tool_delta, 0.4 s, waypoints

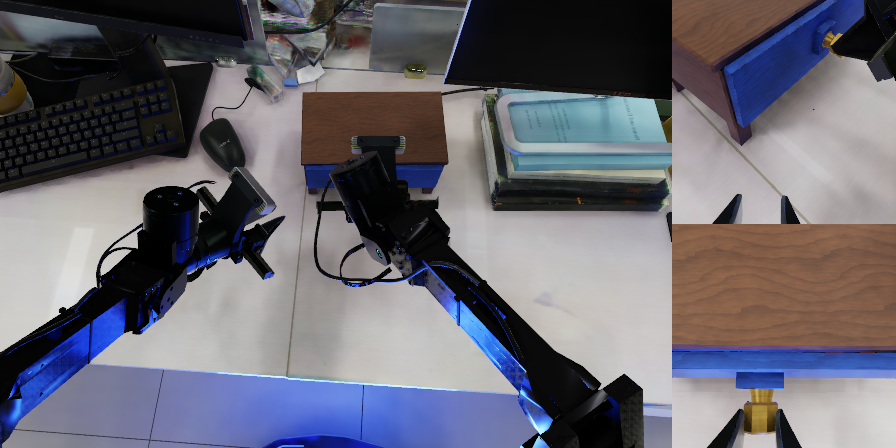R 58 678 325, 1 76 64, 100 -2 1, 18. L -96 677 286, 67 50 55, 63 -1 -77, 20. Camera 769, 0 93 37, 100 0 0

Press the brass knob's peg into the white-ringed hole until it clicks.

R501499500500502500516 L500500500500500500501
